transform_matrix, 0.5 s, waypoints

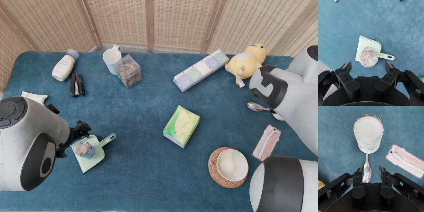R 585 -457 84, -3 -13 -99, -100 4 3, 37. L 354 271 163, 1 0 -100, 75 -66 1, 84. Camera 246 -8 838, 37 1 -93, 7 -100 1
right matrix: -0.033 -0.999 -0.030 0.585 -0.991 0.037 -0.132 -0.457 0.133 0.025 -0.991 0.084; gripper: 0.037
left matrix: 0.663 0.749 0.005 0.354 0.749 -0.663 -0.003 0.271 0.001 0.006 -1.000 0.163; gripper: 0.084

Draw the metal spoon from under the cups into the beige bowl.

right matrix: -0.155 -0.987 -0.035 0.602 -0.970 0.159 -0.186 -0.464 0.189 0.006 -0.982 0.072
left gripper: 0.085
